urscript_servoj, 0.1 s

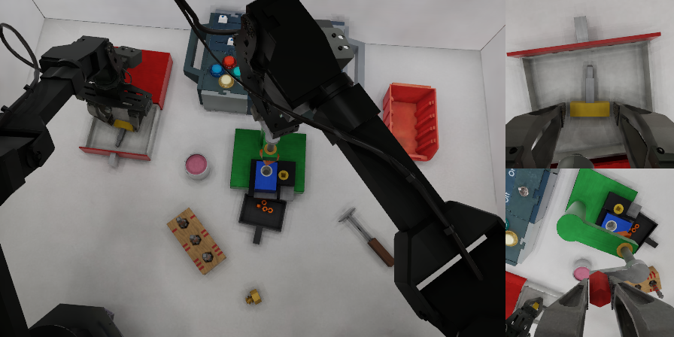R joints 37 32 -36 -1 94 103, 404 16 271, 0 0 -100, -91 -42 0, 18. L joints 2 46 -13 3 70 10, 461 323 24, -23 4 -97, 17 99 1, 57. Camera 154 16 774, 29 1 -96, 9 -100 1
servoj([0.6507, 0.5566, -0.6212, -0.0191, 1.6356, 1.8043]) # right
rq_move(191) # right
servoj([0.0284, 0.8049, -0.2326, 0.0557, 1.2208, 0.1767]) # left
rq_move(48) # left

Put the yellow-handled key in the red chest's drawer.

servoj([0.6332, 0.5388, -0.5333, -0.0181, 1.5601, 1.7841]) # right
rq_move(255) # right
rq_move(43) # left
